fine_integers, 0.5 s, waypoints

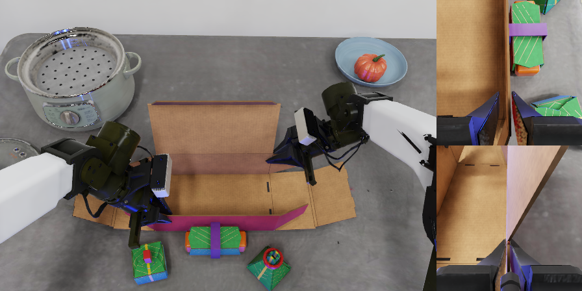R 402 -113 66, -1 79 -61, 100 1 0, 3. L 271 97 71, -1 -51 -86, -100 1 0, 11. Camera 1 9 689, 57 -1 -82, -1 -100 1
40166,-11288,6589,-16720,-16809,-8159,264,27120,9682,7062,19124,-19248,5177,1085

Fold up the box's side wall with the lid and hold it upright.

40166,-11288,6589,-16689,-16820,-8157,0,27221,9951,6962,19231,-19358,5009,1884
